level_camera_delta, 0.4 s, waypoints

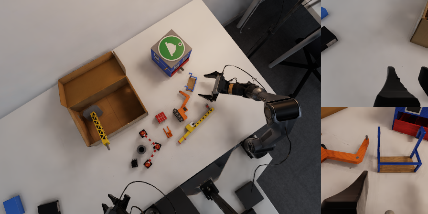R 222 1031 279, -81 53 25, 29 0 96, 99. L -211 880 -240, -67 62 42, 54 2 84, 35. Camera 1088, 0 99 16, 100 0 0

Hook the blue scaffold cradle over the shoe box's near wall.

R455529515500501499501 L500500500500500500501
